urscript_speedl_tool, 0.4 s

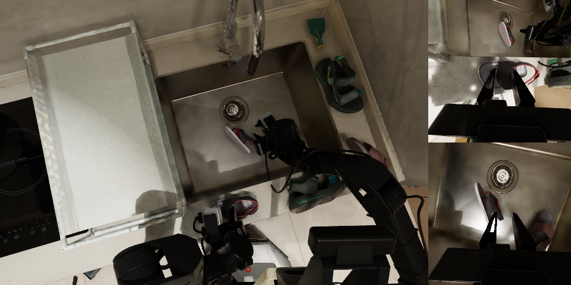R 184 942 168, -32 82 48, 88 7 48, 28. L 58 793 -72, 14 72 68, 93 -34 17, 29. Camera 1054, 3 99 15, 100 -3 0

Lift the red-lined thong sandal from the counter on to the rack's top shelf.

speedl(in_tool([0.000, 0.000, 0.000, 0.00, 0.00, 0.00]), a=5) # right
rq_move(179) # right
speedl(in_tool([0.090, 0.040, -0.029, 0.01, 0.04, 0.01]), a=5) # left
rq_move(255) # left
